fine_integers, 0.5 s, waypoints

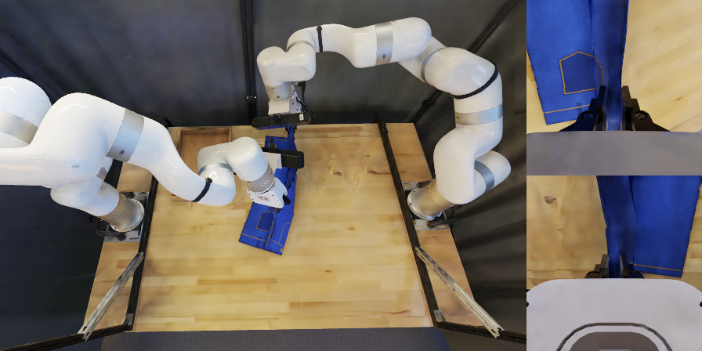R 256 -61 152, -10 -28 -95, 12 95 -29, 12. L -35 12 151, -12 -27 -96, -34 -89 29, 12. Camera -281 56 890, 43 -1 -90, -4 -100 -1
25561,-6077,15173,-2094,-30219,4471,1164,-3521,1226,15059,28002,-5223,-929,1163

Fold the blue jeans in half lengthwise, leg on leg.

26251,-4445,13387,-2192,-30158,4848,0,-2801,3060,13320,27697,-5200,-1001,0
